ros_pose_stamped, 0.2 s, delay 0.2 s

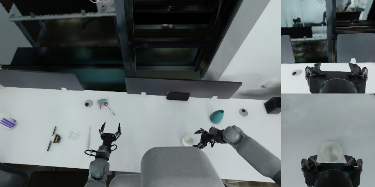R 339 -306 92, 15 44 -88, 94 -34 0, 89. L 419 216 218, 96 -12 -25, -12 -99 0, 89. Camera 22 33 1301, 49 0 -87, -2 -100 -1
right_pose: {position: {x: 0.3390, y: -0.3062, z: 0.0921}, orientation: {x: -0.794, y: -0.558, z: -0.197, w: 0.141}}
right_gripper: {position: 0.0888}
left_pose: {position: {x: 0.4186, y: 0.2160, z: 0.2177}, orientation: {x: 0.790, y: -0.050, z: 0.609, w: 0.037}}
left_gripper: {position: 0.0894}

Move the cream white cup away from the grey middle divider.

right_pose: {position: {x: 0.3435, y: -0.2971, z: 0.0747}, orientation: {x: -0.794, y: -0.558, z: -0.196, w: 0.140}}
right_gripper: {position: 0.0894}
